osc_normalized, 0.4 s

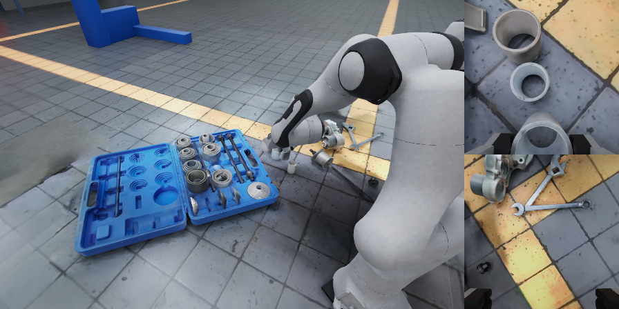R 329 -306 312, -1 1 -100, -1 -100 -1, 78. L 545 152 95, 19 -6 -98, -27 -96 0, 42. Camera -43 746 759, 66 -36 -66, -48 -88 0

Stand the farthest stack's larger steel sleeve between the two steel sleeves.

[0.000, 0.000, 0.000, 0.000, 0.000, 0.000, -1.00, -0.019, -0.019, -0.138, 0.000, 0.000, 0.000, 0.08]
